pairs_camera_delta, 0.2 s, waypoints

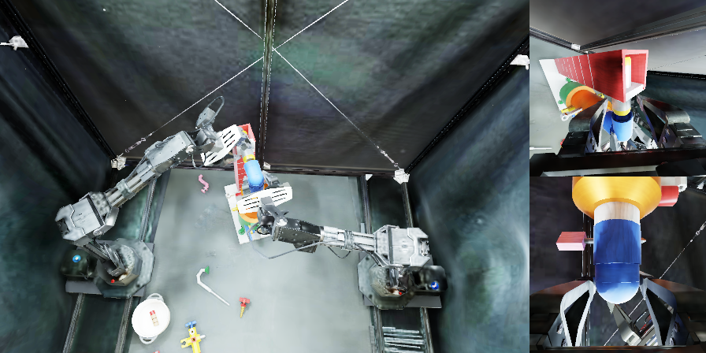R -27 1 948, -28 -56 78, -95 25 -17, 45. L -59 -73 972, 60 1 80, 70 -49 -52, 53. Camera 1226, 4 -44 -90

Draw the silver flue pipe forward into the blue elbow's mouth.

R: position x=+0 y=+0 z=+0 rotation rx=+0.1 ry=+0.0 rz=+0.0 grip=-3 | L: position x=+7 y=+4 z=+6 rotation rx=-0.2 ry=+0.1 rz=+0.6 grip=-1
